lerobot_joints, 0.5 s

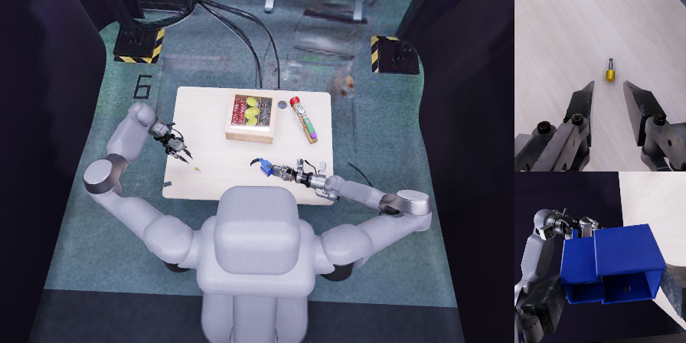R joints -12 32 -75 90 129 -15 -48, 374 -36 118, 25 97 -6, 1 -7 -100, 74. L joints -7 -37 61 -57 -31 -38 88, 418 328 67, -33 -52 -79, -85 53 0, 26. Camera -40 0 1374, 30 1 -95, 4 -100 0
{"right_j1.pos": -11.6, "right_j2.pos": 31.7, "right_j3.pos": -75.0, "right_j4.pos": 89.6, "right_j5.pos": 128.7, "right_j6.pos": -15.2, "right_j7.pos": -47.5, "right_grip.pos": 84, "left_j1.pos": -7.2, "left_j2.pos": -37.2, "left_j3.pos": 60.8, "left_j4.pos": -57.2, "left_j5.pos": -31.2, "left_j6.pos": -38.1, "left_j7.pos": 87.5, "left_grip.pos": 29}

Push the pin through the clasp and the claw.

{"right_j1.pos": -11.6, "right_j2.pos": 31.7, "right_j3.pos": -75.0, "right_j4.pos": 89.6, "right_j5.pos": 128.7, "right_j6.pos": -15.2, "right_j7.pos": -47.5, "right_grip.pos": 38, "left_j1.pos": -9.6, "left_j2.pos": -39.2, "left_j3.pos": 68.5, "left_j4.pos": -55.5, "left_j5.pos": -31.7, "left_j6.pos": -41.5, "left_j7.pos": 84.2, "left_grip.pos": 29}
